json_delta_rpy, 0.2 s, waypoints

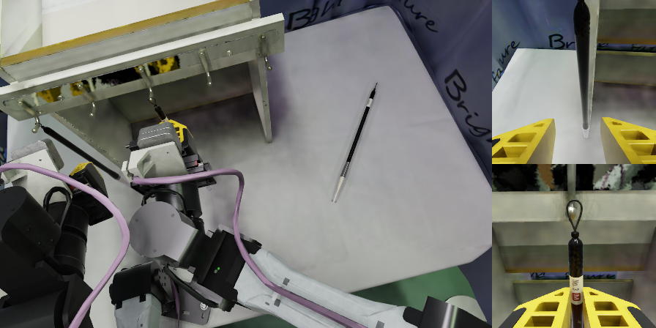R 241 196 279, 92 40 -2, 40 -92 2, 8. L 153 333 259, 72 51 -48, 56 -83 -4, 32. Camera 60 -6 719, 31 17 -93, 20 -97 -11

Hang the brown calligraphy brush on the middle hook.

{"right": {"position": {"x": 2.6, "y": 2.8, "z": -0.8}, "rotation": {"roll": -0.1, "pitch": 0.5, "yaw": -0.3}, "grip": 0.00}, "left": {"position": {"x": -0.1, "y": 0.0, "z": -0.2}}}
